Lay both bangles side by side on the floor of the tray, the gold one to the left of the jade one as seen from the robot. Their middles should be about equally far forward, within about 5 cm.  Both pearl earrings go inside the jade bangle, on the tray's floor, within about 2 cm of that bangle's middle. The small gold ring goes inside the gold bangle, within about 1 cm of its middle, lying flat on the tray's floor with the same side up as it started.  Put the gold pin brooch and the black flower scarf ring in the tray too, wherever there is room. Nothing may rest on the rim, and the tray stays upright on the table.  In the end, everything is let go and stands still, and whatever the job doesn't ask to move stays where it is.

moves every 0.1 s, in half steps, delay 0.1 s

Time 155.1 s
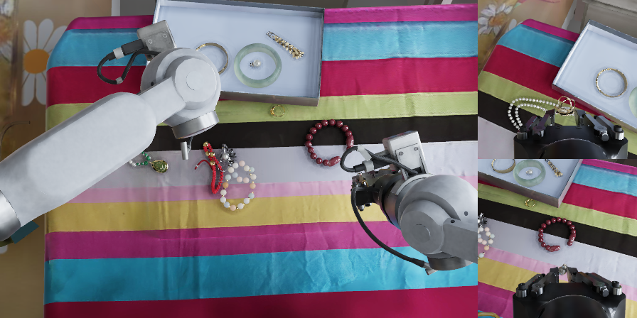C570 R547767336485588544595501530012e622651262 L474766373486591538594500533029e419676286

R473500549498508498490 L502498570502520502490
R473500551500506498490 L500506568502520500490e527512509
R473502549498506500490 L500512568504520500490e531514509
R473502547498508498490 L500534550502512500490
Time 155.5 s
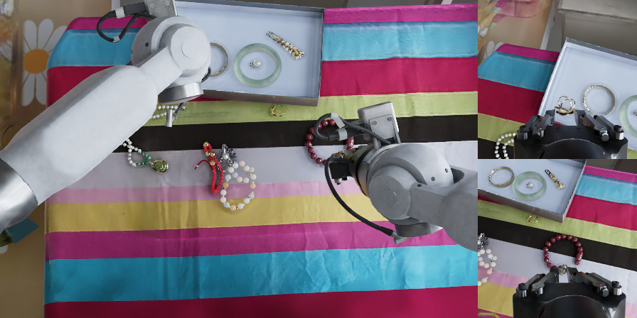C570 R541767345487589543597502525012e614651271 L475767387493591542599500517029e425677288

R471500549500508498490 L498550538
R471500547498508500490e462514534 L498558518
R475502549498508498490 L497556506
R471500549498508498490 L496540500
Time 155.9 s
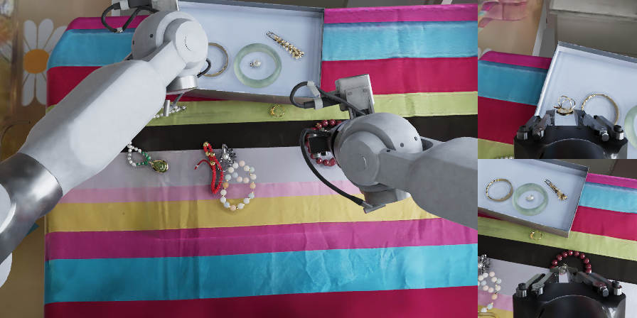C570 R535767353490590542598501520012e607653277 L475776392493590542599500515029e430681289

R471500549498508500490 L498526498
R473500551500508500490 L500510502500500500514
R473502549498508498490 L502504502500500500512
R471502547498506498490 L502502500500500500509
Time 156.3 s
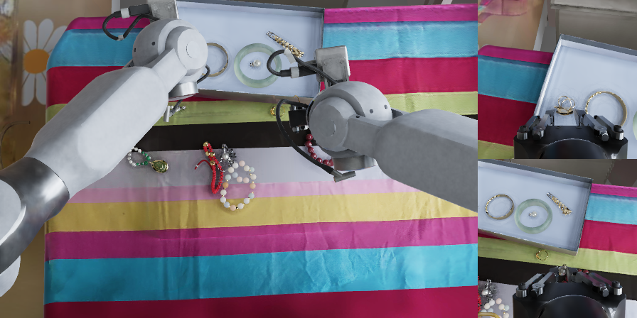C570 R528767364493591541599501515012e596655284 L475780392493591542599501516038e432683289

R473500551500508500490 Le504488504
R475500549498508500490 L500486500e498478504
R473500547498508498490 L500466504
R473500547498508498490 L496444498502508500500
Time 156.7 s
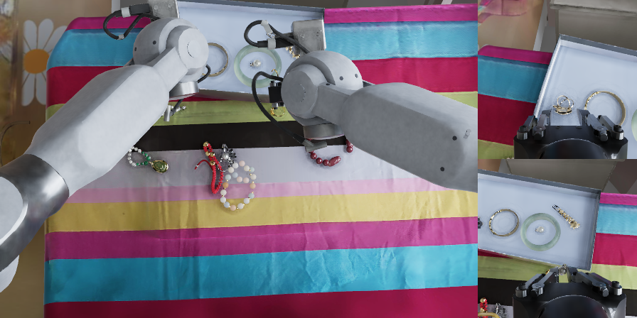C570 R523766372495592540599501510012e588657288 L475778392493591542599501516039e431680289

R475502545498506500490 L491432491502516498500
R486500534e475528511 L493446493502512498500
R484502534500506500490e471534511 L486466479504512498500
R474508541498508500490 L475480458502516498500
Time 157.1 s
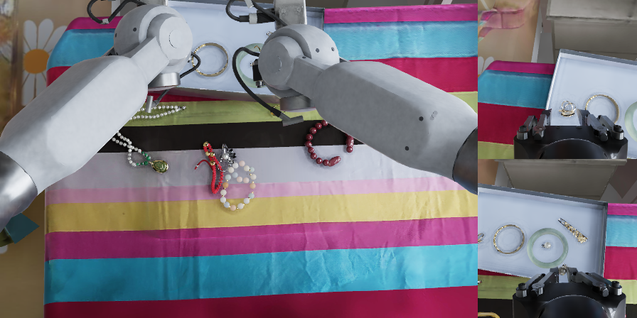C570 R518766380497592539600501506012e577661292 L473767389498590544600500506039e421673286

R471518543498508500490 L458484450502518500500e424458466
R479528543500508498490 L462490448502520500500e430456466
R489542529e460552506 L458492446502518500500
R494548517e476552501 L458494446502518500500
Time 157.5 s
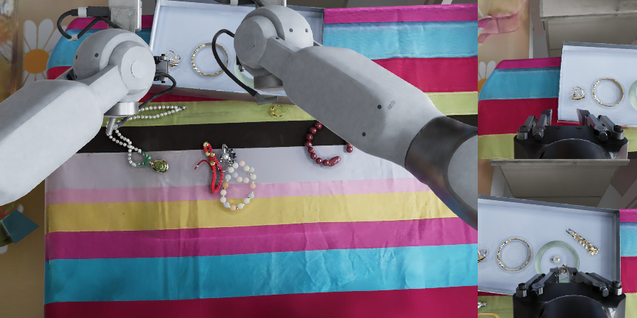C570 R512771388499592538600500503012e568668294 L464764380503589546600500493039e407666280

R501546506 L460494446502518500500
R498536502 L462494446500518498500e445462456
R498524502 L460494446500518498500e451458455
R502518502 L454492447502516500500
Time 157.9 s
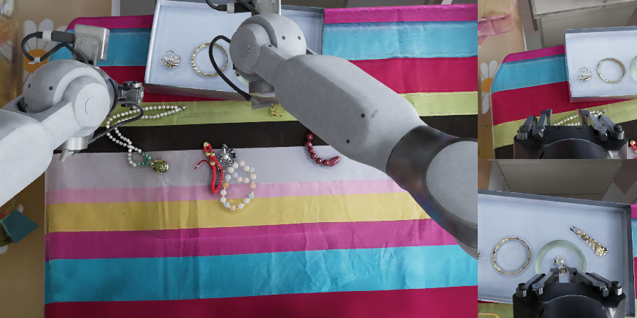C570 R512779388499593537600500502012e565674294 L455761370510588547598500479039e394662270

R502510502500500500514 L456496445502516500500
R502506502500500500511 L460496444500518498500
R502504502500500500508 L460494444500518498500e460466444
R502504500 L453492443502518500500e461462442
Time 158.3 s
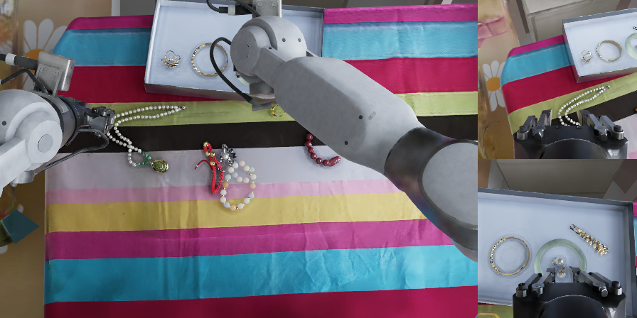C570 R512779388499593537600501501021e564675294 L448760361516587547595500468039e385658260

R502504500 L454494445502518500500
R502486500 L474498469500508498500
R502466500 L495502489
R502442496 L506502495e513470511
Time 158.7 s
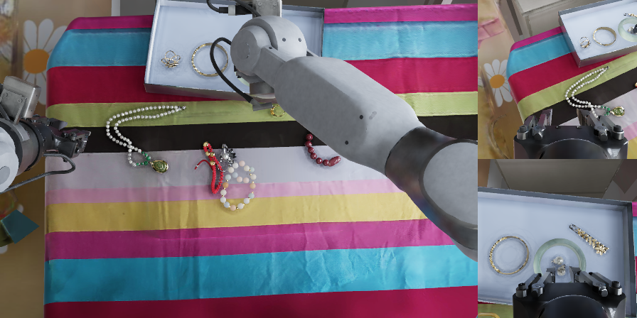C570 R512777388499593537600500502022e566673294 L440759354520586547591501459039e380653251

R501430490504498500500 L504502496e515464512
R499448488 L498502496
R502478466502498502512e549494491
R514494444502500502512e567502485
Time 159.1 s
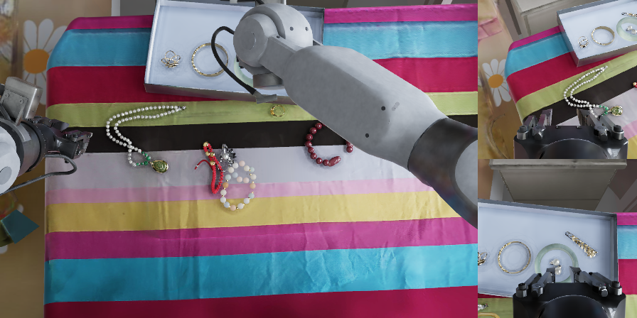C570 R513767386500592539600500502024e572668294 L441759353520586546591501459039e381650252

R519504432502500502508 Le517464512
R509506435 Le520460514
R501504458 L494500499
R506504467
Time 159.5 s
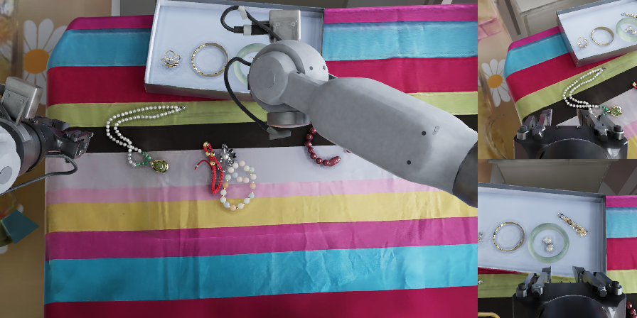C570 R517768375499591540600500501033e583668290 L441759353520586546591500459039e383646254

R511502469502500500500
R511504469 Le517470512
R505502473 Le520466514
R506502481502498500500
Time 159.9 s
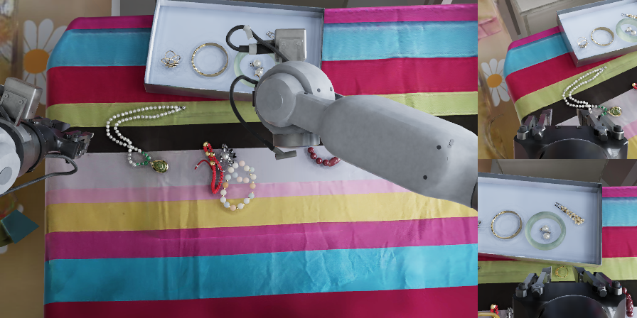C570 R519769369499591541600500502033e588667289 L441759353520586546591500459039e384644254

R506500485
R504502483
R504500485 Le515478508
R507500487e515510492 Le517474510
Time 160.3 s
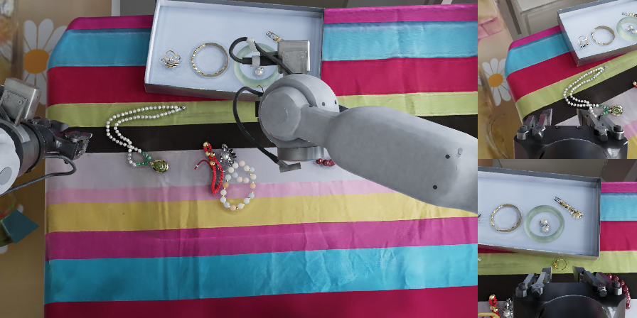C570 R520769365499591542600500502033e591667288 L441759353520586546591500459039e385642255

R507500489e513510492
R499502492
hold
hold
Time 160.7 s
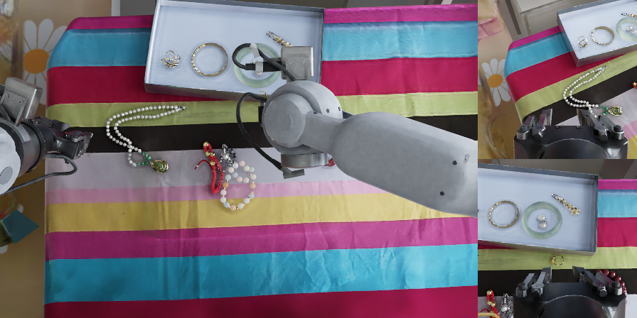C570 R521769364499591542600500502033e593668287 L441759353520586546591500459039e387640256

hold
hold
hold
hold
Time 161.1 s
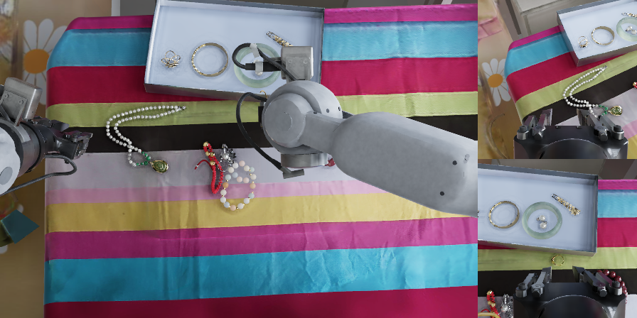C570 R521769364499591542600500502033e592669287 L441759353520586546591500459039e387639256

R496510504
R495522509502500500500
R494532515
R498536514
R500530514
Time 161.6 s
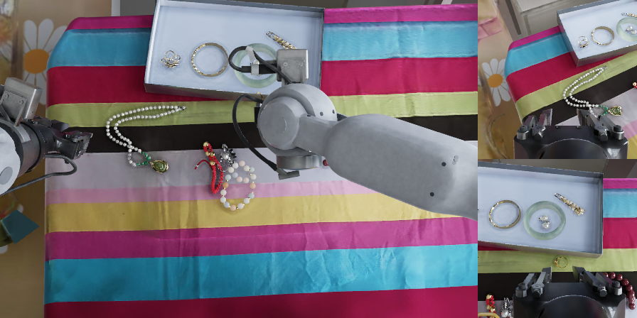C570 R519774366498590543600501503033e590671288 L441759353520586546591500459039e387639256

R501522510
R501516508
R503516508
R503516508
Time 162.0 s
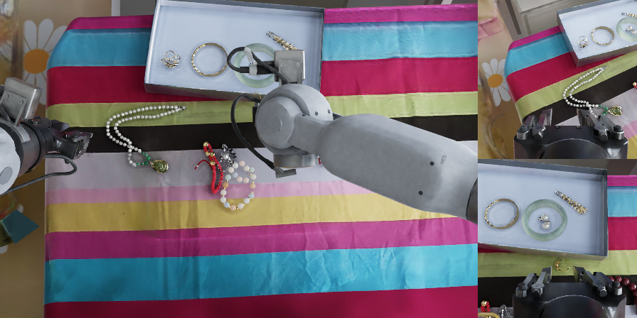C570 R519778368499590543600501502033e588673289 L441759353520586546591500459039e387639256

R503516506
R500512504
R500512504
R501512506
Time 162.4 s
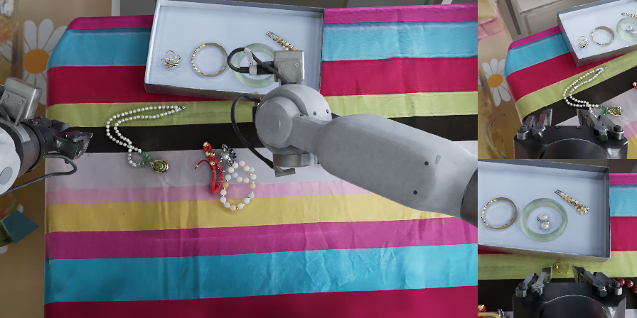C570 R519780369499590543600501502033e587675289 L441759353520586546591500459039e387639256

R502508502
R504504500
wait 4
R504504500
R504504500
R504504500500500500467
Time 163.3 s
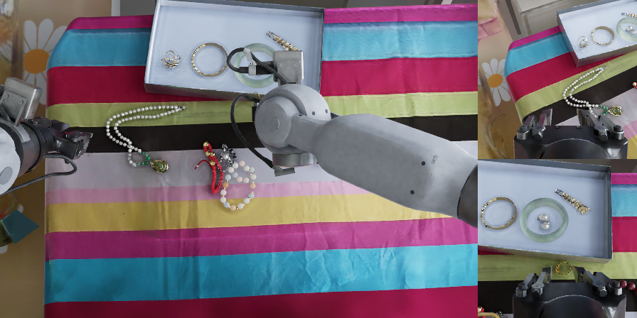C570 R519781369499590543600500502033e586675289 L441759353520586546591500459039e387639256

R504504500500502500467
R506502499500502500479
R502502500500500500482
R502502500500500500482
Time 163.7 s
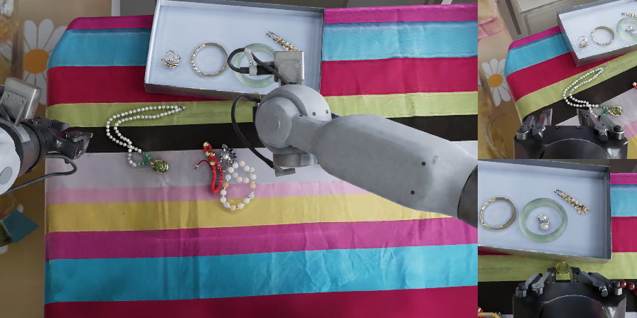C570 R519781369499590543600500502020e587675289 L441759353520586546591500459039e387639256

R500502498500500500482
R500496498
R500490498
R500470500
R498452502
R495430507
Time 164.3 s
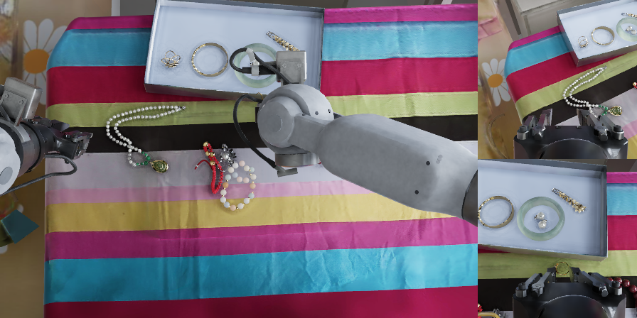C570 R520779368500591542600500502020e588673289 L441759353520586546591500459039e387639256

R491420505
R491444505
R492476505
R496496500
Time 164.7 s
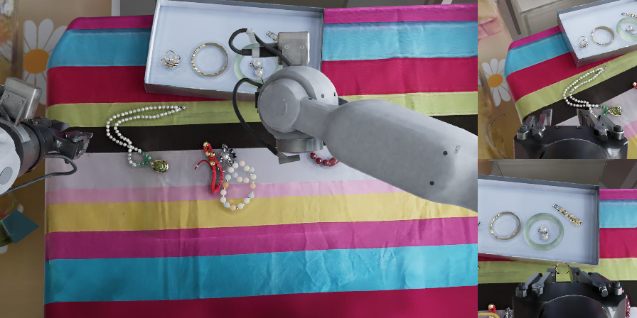C570 R520768369499590543600500502020e590668288 L441759353520586546591500459039e387639256

R496496500
R496496500
R496496500
R496496502
R498496502
R498496502
R498496502
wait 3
R485498512502494502490
R472498523504488502490
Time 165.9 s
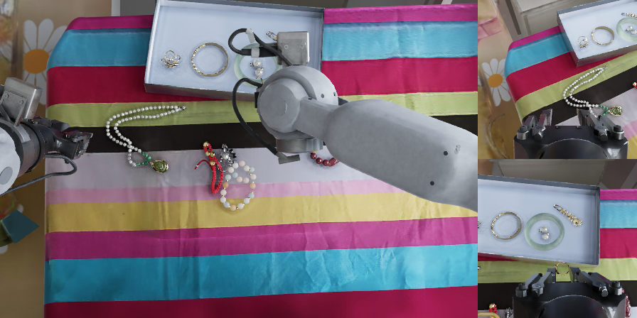C570 R519767369498590543600501503020e589668288 L441759353520586546591500459039e387639256

R460500537506484501490
R452502543508480501490
R453504545510478501490
R455504545510478501490
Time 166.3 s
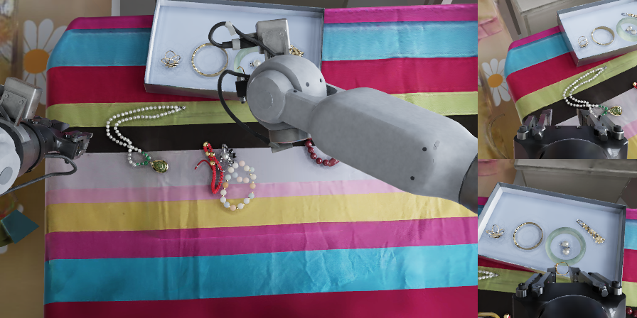C570 R507766378489587548598502519020e583669291 L441759353520586546591500459039e387639256

R455504545508480499490
R455502545508480499490
R455506547510480501490
R459512547508480501490
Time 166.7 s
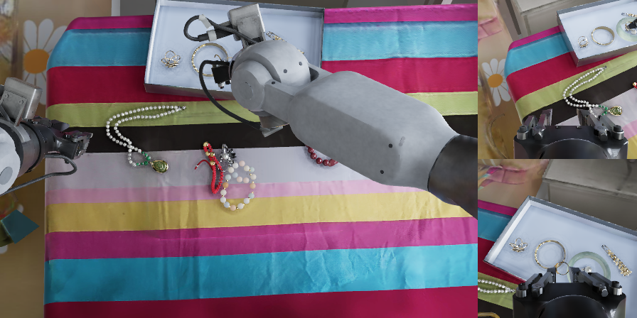C570 R497766386481584551594502533020e576670293 L441759353520586546591500459039e387639256

R464532538506486499490e447514510
R472546537506492499490e442524506
R488556521
R503558512
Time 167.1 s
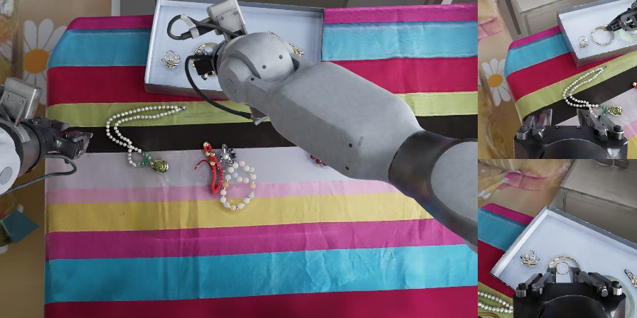C570 R489772393475582552590501543020e566673294 L441759353520586546591500459039e387639256

R507542505
R502528502
R502510504500500500514
R502506502500500500513
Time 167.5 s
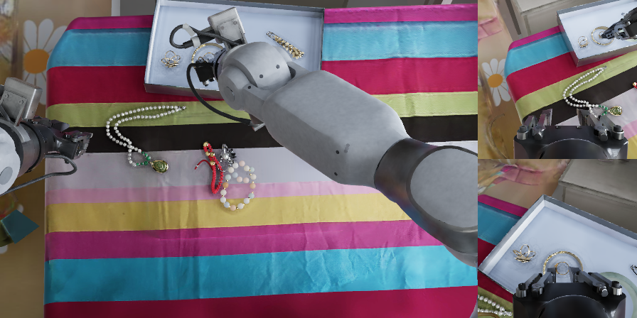C570 R489779394475582552591501542021e563678294 L441759353520586546591500459039e387639256

R502504500500500498510
R502504498
hold
hold
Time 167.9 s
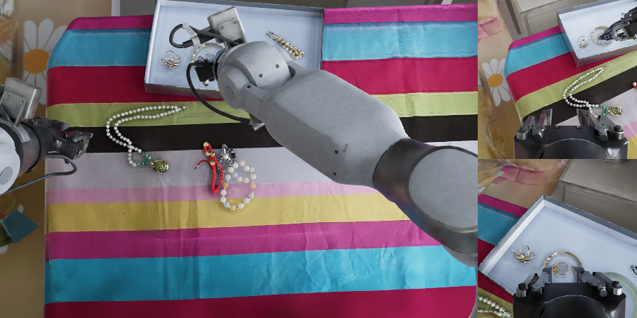C570 R489779394475582552591501542031e563678294 L441759353520586546591500459039e387639256

hold
R500488500
R500472500
R502438498
R506412495
R513406476
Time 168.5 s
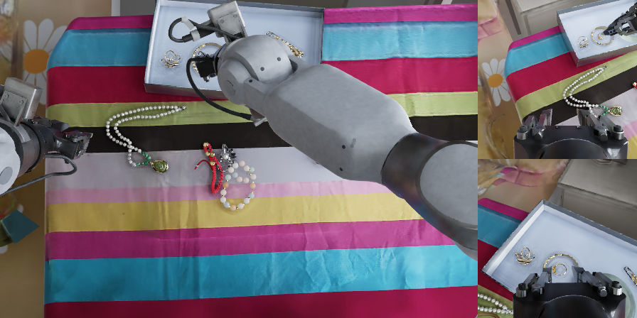C570 R491772394476582552591500542031e566673294 L441759353520586546591500459039e387639256

R525416455
R532430442
R528434441
R515452454
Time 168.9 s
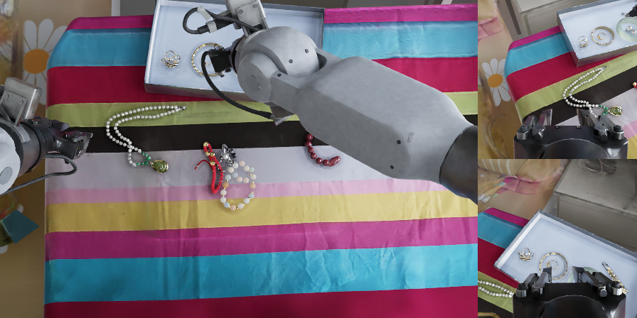C570 R498754384476582552591500541031e580662291 L441759353520586546591500459039e387639256

R509468469
R502486482
R502492496e500482498
R498496498e496484500
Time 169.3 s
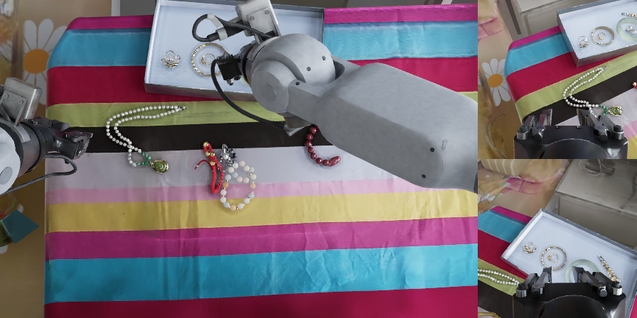C570 R500750380476582552591500542031e585658289 L441759353520586546591500459039e387639256

R498496500
hold
hold
hold
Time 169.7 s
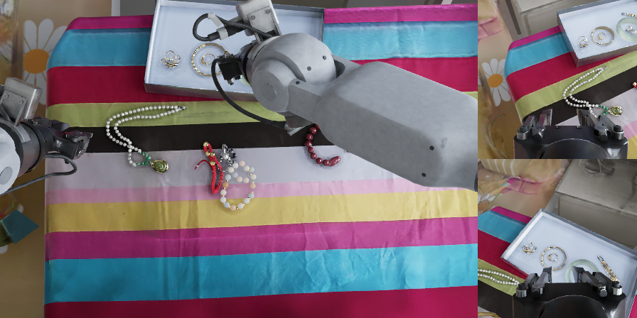C570 R500750381476582552591500542031e585656289 L441759353520586546591500459039e387639256

hold
hold
hold
hold
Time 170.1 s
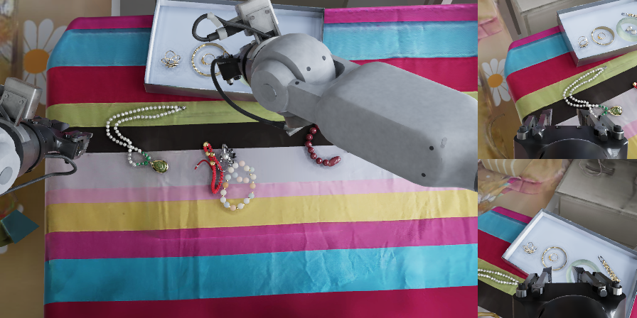C570 R499750380476582552591500542031e585656289 L441759353520586546591500459039e387639256

hold
hold
hold
hold
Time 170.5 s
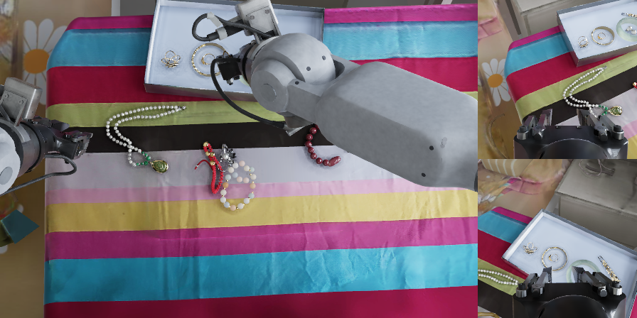C570 R499750380476582552591500542031e585656289 L441759353520586546591500459039e387639256

hold
hold
hold
hold
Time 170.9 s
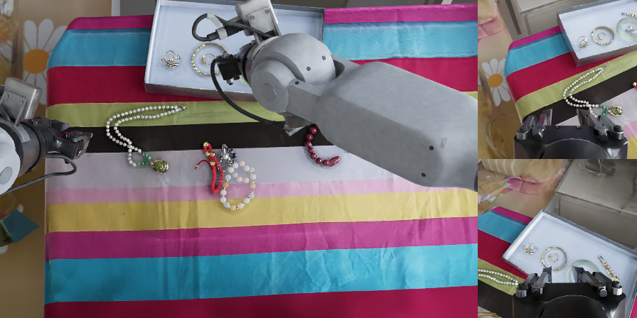C570 R499750380476582552591500542031e585656289 L441759353520586546591500459039e387639256

done
